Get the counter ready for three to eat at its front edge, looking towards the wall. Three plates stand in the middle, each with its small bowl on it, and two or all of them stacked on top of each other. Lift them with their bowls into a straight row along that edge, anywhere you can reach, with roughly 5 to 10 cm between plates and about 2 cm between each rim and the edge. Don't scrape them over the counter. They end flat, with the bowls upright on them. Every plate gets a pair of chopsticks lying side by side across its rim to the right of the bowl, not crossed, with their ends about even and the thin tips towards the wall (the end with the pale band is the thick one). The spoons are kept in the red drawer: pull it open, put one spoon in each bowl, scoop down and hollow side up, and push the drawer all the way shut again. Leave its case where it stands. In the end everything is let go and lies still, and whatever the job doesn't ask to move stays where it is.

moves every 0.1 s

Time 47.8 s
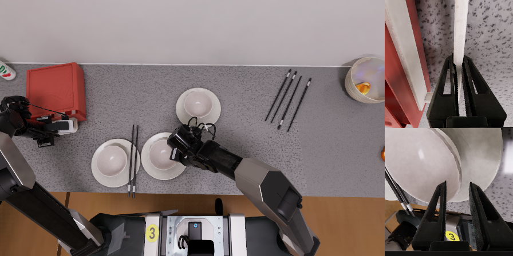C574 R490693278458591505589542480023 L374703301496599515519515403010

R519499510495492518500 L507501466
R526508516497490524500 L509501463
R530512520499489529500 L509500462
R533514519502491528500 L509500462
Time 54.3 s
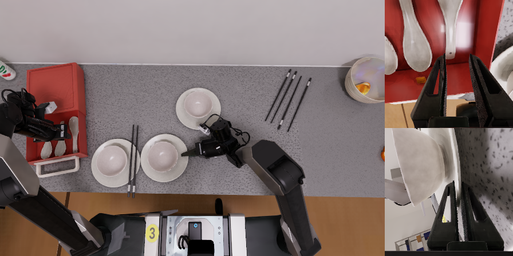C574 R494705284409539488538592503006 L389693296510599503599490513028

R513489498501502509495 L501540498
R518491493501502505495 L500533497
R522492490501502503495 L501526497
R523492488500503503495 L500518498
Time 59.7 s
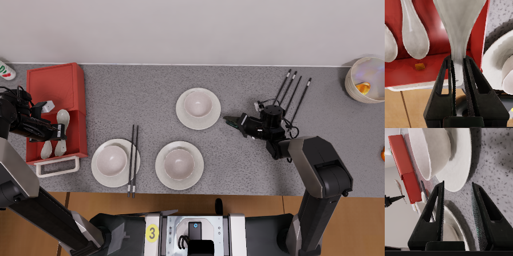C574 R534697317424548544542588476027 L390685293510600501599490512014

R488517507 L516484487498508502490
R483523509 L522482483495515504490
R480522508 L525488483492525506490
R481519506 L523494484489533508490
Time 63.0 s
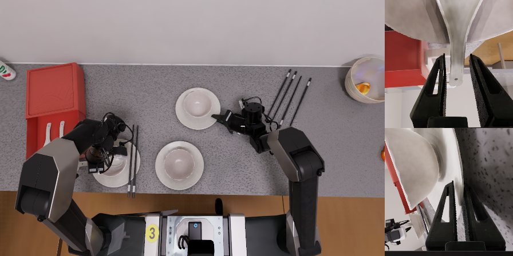C574 R523708323424549543542587475008 L413693273448583481524492403029

R499496502501500501493
R500497502501500500493
R500498502
R500495501502500503493 L504494501
R500493501503500505494 L507488503
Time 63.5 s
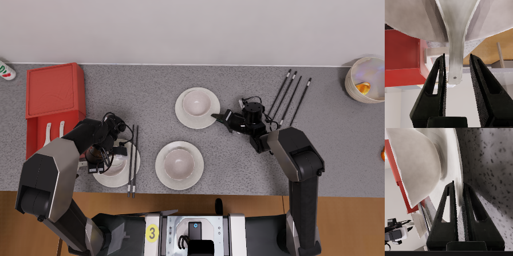C574 R523706324423546544540589477006 L414691273448583480524492403029

R501491501504500508494 L511476505
R501488500505500510495 L513467506
R501485501507500510495 L507467508502498498500
R501483503508500510495 L500472509504494497500
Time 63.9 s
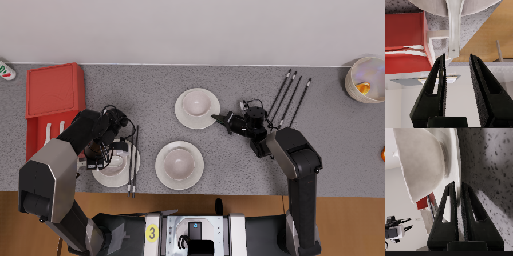C574 R523705323419537546530593479006 L417681275449584480525492404029

R501485504507499507495 L485485512507485495500
R501489504505499503495 L473495515510478494500
R501490504504500501495 L461502519513470494500
R501490504504500501495 L455505523515466493500
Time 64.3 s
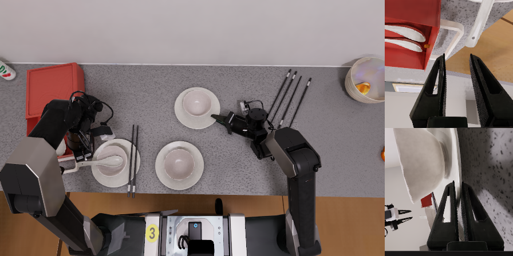C574 R523704322418533546528594481006 L407679281463590478553501415029

R501490504504500501495 L451507525516464493500
R501490504504500501495 L449506524516464493500
R501490504504500502495 L448506525517464494500
R500491503503500501495 L447506525517464495500
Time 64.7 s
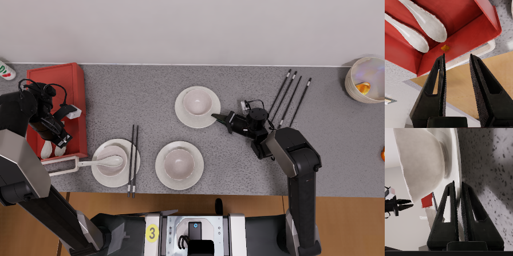C574 R523703323418532547527595483006 L389681290482597485588509452029

R500494502 L447506525517465495500
R499497501 L446506525518466495500
R499498501 L448506524517468496500
L451506522516470497500
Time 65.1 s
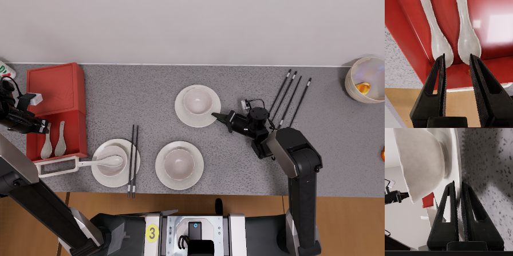C574 R523702323418531547527595484006 L370684300492600502600508499029

L462505518513478498500
L471503513509484499500
L485500507505492500500
L494500503502498500500
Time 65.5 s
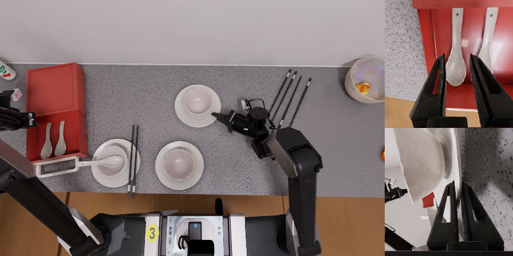C574 R523702324418531547527595484006 L361685305492599511598506518029

hold
hold
R504500496500498500495 L500505500500500499500
R507500493500496500495 L499510500499500498500
R515500488500494500495 L499522500496501497500
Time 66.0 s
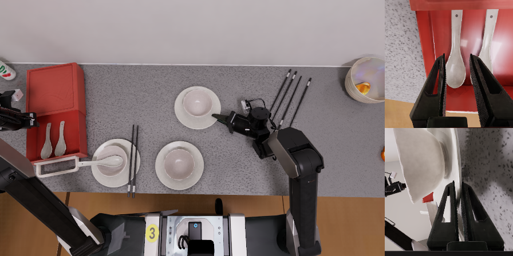C574 R524701321415530543527595486006 L361687305493599510598505518029

R522501485499492500495 L498531500494501496500
R530501479499490500495 L499538500493501496500
R535500477499489500495 L500539500494501496500
R537500474498489500495 L501531500496501497500
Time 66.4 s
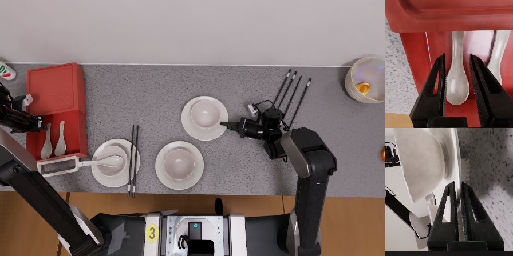C574 R533701312409530528529595493006 L360700305498600503598501518029

R537499474498490500495 L501525499497500498500
R533499475497492500495 L501517500
R529499477497494500495 L500514500
R525498479497495500495 L500508500
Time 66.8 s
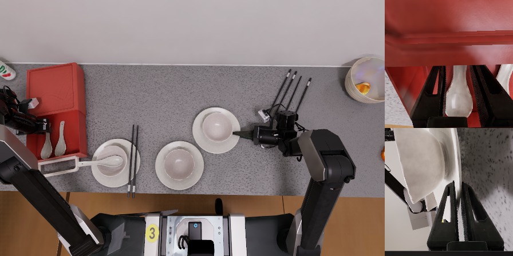C574 R544701303406531516531595497006 L360707305499600501598500518029

R522498479496495501495 L501504500
R521498479496496501495
R520499479496498502495
R520499477495499502495
